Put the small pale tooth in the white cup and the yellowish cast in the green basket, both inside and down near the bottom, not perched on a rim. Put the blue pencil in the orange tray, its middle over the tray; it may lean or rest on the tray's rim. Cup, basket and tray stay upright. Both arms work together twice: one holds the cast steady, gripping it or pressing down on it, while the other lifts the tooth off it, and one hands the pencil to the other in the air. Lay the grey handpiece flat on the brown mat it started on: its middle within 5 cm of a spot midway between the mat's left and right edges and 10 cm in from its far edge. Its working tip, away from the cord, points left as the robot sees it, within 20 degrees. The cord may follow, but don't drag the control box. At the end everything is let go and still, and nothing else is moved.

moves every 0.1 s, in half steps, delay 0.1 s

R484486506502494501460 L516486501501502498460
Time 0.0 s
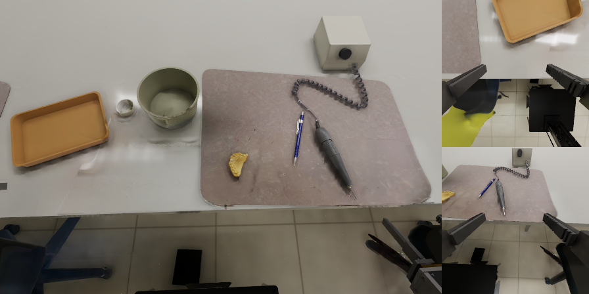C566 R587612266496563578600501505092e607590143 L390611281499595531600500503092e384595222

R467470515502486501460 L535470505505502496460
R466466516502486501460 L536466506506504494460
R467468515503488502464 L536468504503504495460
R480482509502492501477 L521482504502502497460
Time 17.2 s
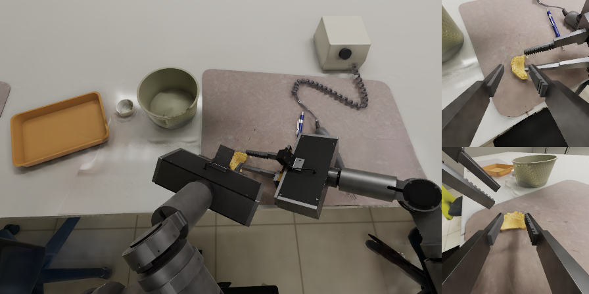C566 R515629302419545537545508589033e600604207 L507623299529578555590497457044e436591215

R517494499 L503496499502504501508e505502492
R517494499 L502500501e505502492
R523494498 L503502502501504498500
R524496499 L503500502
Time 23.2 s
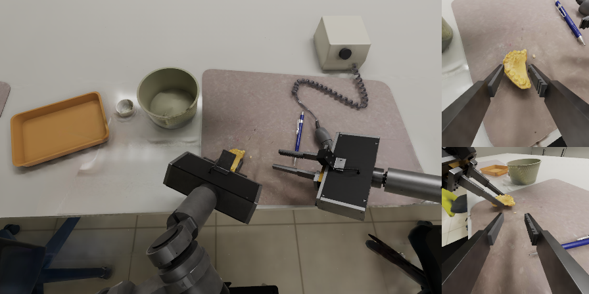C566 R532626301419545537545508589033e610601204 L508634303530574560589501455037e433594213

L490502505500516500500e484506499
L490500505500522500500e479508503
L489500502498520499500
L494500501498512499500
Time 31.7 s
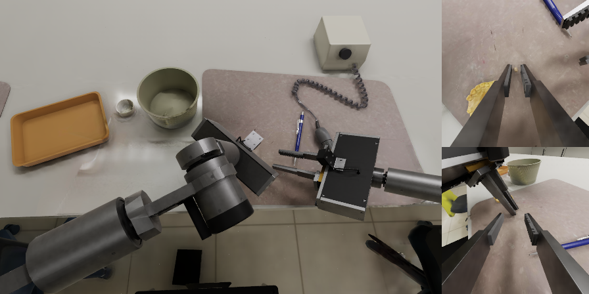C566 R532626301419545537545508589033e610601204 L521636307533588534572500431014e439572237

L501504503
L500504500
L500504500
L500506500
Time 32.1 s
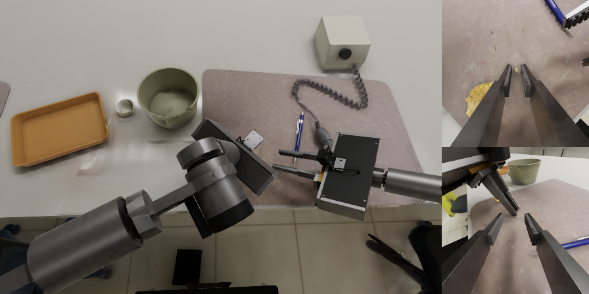C566 R532626301419545537545508589033e610601204 L521637307533588535572500431014e439572237

L500506500
L500504500
L500504500
L500500500
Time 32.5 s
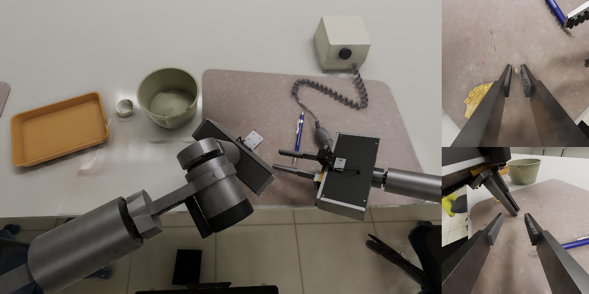C566 R532626301419545537545508589033e610601204 L521637307533588535572500431014e439572237

L500500500
hold
hold
L500502500
L500504500
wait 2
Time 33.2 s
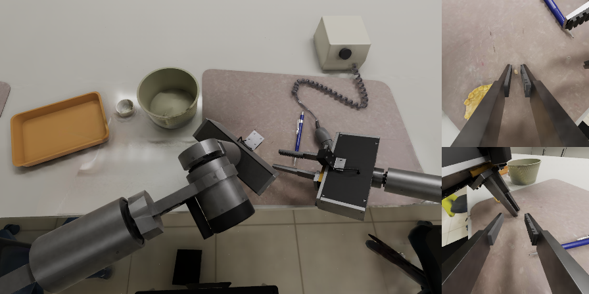C566 R532626301419545537545508589033e610601204 L521637308533587535572500431014e439571237

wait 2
L500490500
L500480500
L500488500
hold
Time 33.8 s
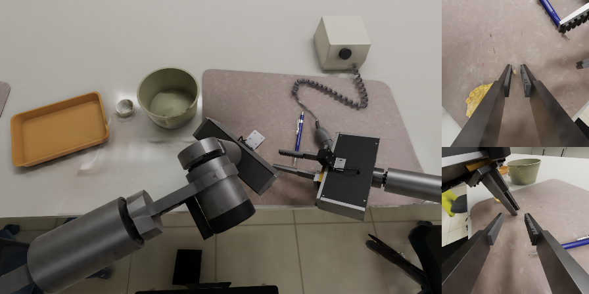C566 R532626301419545537545508589033e610601204 L522636307534587535572500430014e439571237

hold
hold
L498498499e498502499
L497498498e496506500
L497498498e497506498
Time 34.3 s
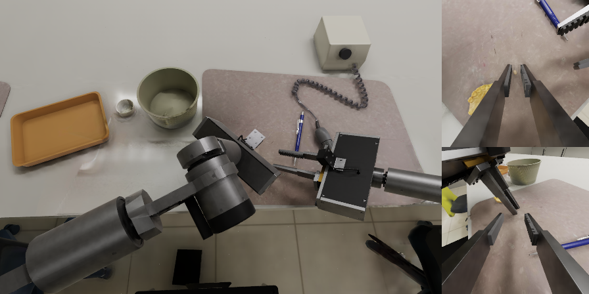C566 R532626301419545537545508589033e610601204 L521635307534587535572500431014e439571237

Le497504498
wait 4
L500502500
L500504500
L500504500
L501504498
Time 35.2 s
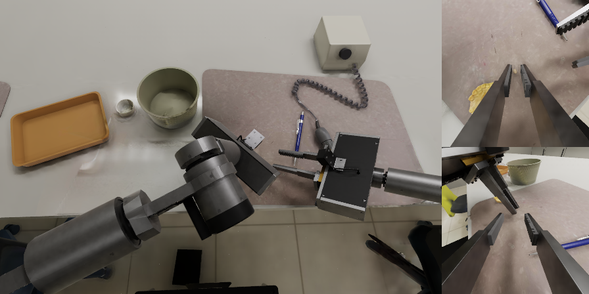C566 R532626301419545537545508589033e610601204 L521635307534587535572500431014e439572237

L500504500
L500506500
L500506500
L500504500
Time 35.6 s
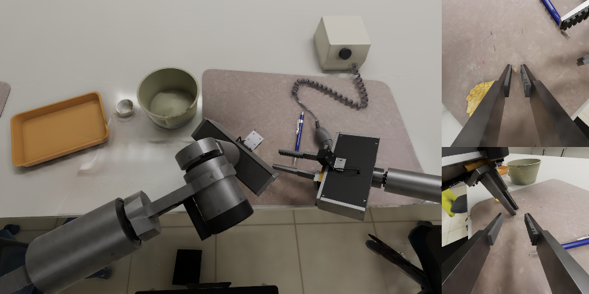C566 R532626301419545537545508589033e610601204 L521636307533588534572500431014e439572237

L500504500
L500506500
L500506500
L500504500
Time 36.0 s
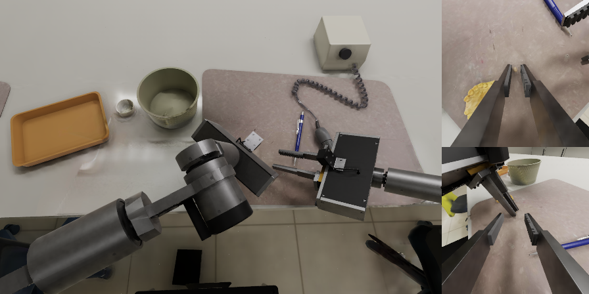C566 R532626301419545537545508589033e610601204 L521637307534588534572500431014e439572236

L500500500
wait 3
L500502500
L500504500
hold
hold
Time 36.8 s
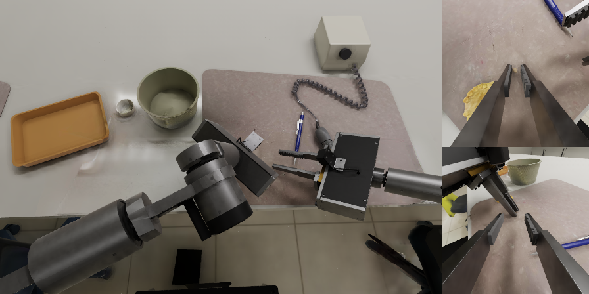C566 R532626301419545537545508589033e610601204 L521637307534587535572500431014e439572236

hold
hold
L498500499
L497500498
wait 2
L500500500500500500492
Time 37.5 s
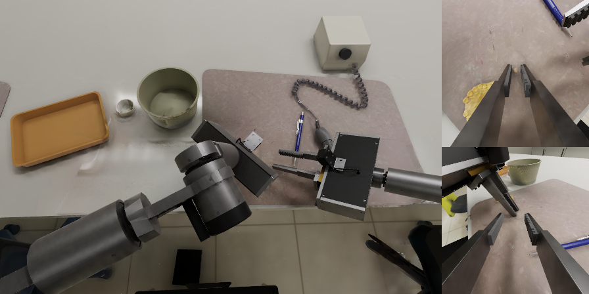C566 R532626301419545537545508589033e610601204 L521637307534587535572500431014e438573236

L500500500500500500492
hold
hold
hold
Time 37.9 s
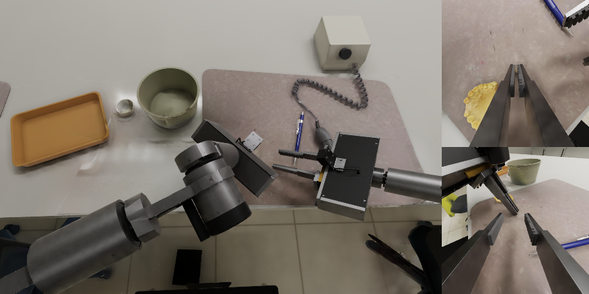C566 R532626301419545537545508589033e610601204 L521637307534587535572500431005e438573236

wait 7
R500502500499500502473 L500496500
R500500500500500500473 L500492500
R500500500500500500483 L498482499
L498474496
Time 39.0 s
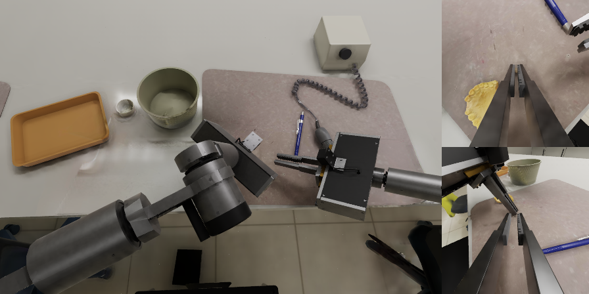C566 R532626301418545537545508589008e610601204 L520636307534587535572500431005e438573236

L493474496
L489476495
L488476497500498500500
L488478497
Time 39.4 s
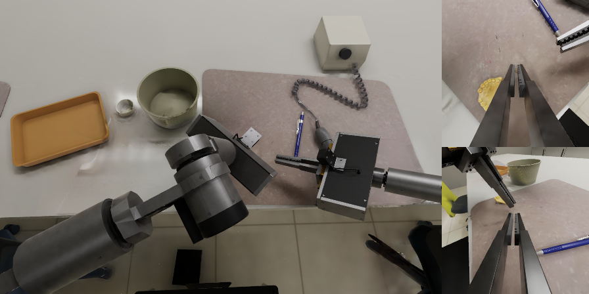C566 R532626301418545537545509589003e610601204 L519631306534587535572500431005e437574237

R491500504501498498500 L482486498501494498500e495516490
R481500504501496498500 L476494501501492498500e490522486
R481502504501494498500 L474496500501492498500
R478500505503494499500 L471496501501492498500
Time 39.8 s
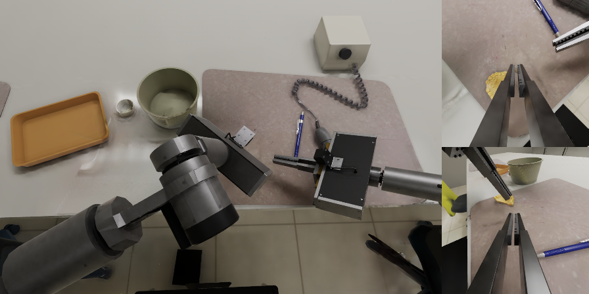C566 R531627301418546535543508590003e609601205 L515628305533587537575500434005e435577235

R481500504503496499500 L475498498498494499500
R481500504503494499500 L477498499498494499500
R478500505501494498500 L476496501501492498500
R476498504501494498500 L471498501501492498500
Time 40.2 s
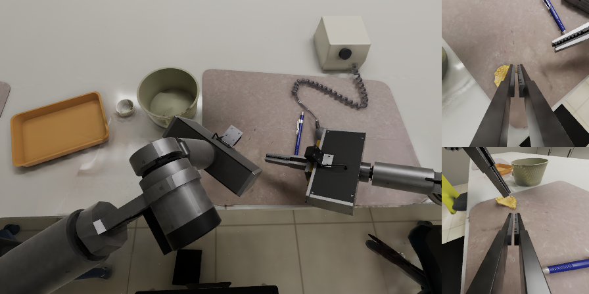C566 R526627302417545533540506592003e607601209 L509627305532587538578499438005e431580234

R476500504503494499500 L473498502501492498500
R478500505503494499500 L476498501501494498500e496516483
R481500504501494498500 L478500500500496500500e499514483
R481500504501494498500 L484500499500494500500
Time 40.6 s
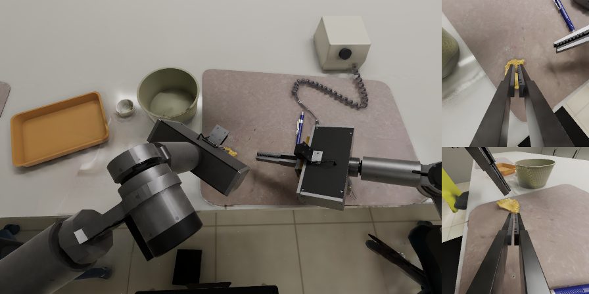C566 R522627303416546530535505593003e604601212 L503627306531586541582498442005e429584232

R481500504 L486496500
R483500504502496501500 L486498500501496498500
R486500503 L488500500
R486498503501496498500 L490500501500498500500
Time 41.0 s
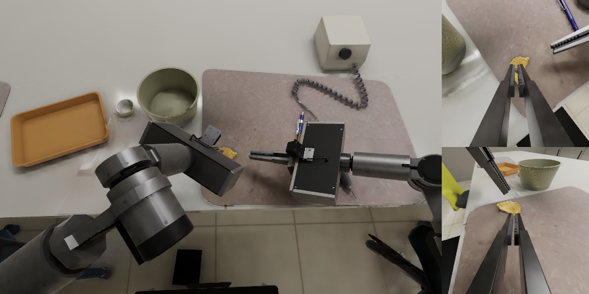C566 R518627304415546527532503595003e602600215 L500626306530586542583498445005e428586230

R487500501 L490498501500496500500
R492500502 L493498500
R492500502500498500500
R492500502
